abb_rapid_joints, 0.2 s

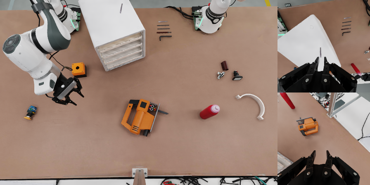R joints 4 12 15 -114 14 145 -44, 630 -281 257, 23 30 -93, 79 -61 0, 45. L joints -53 9 -41 -100 27 104 86, 91 -74 368, 33 1 -94, 10 99 4, 23. Camera 868 15 1010, -34 -1 -94, 1 100 -1
T_ROB_R: MoveAbsJ [3.6,12.5,15.1,-114.2,14.0,144.6,-44.4], vmax, fine, tool0;
T_ROB_R: g_MoveTo 45.3;
T_ROB_L: MoveAbsJ [-52.8,9.4,-40.9,-99.5,27.0,104.1,86.5], vmax, fine, tool0;
T_ROB_L: g_MoveTo 22.6;

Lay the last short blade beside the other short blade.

T_ROB_R: g_MoveTo 45.1;
T_ROB_L: MoveAbsJ [-53.4,12.5,-40.5,-96.7,29.3,103.2,87.0], vmax, fine, tool0;
T_ROB_L: g_MoveTo 22.9;
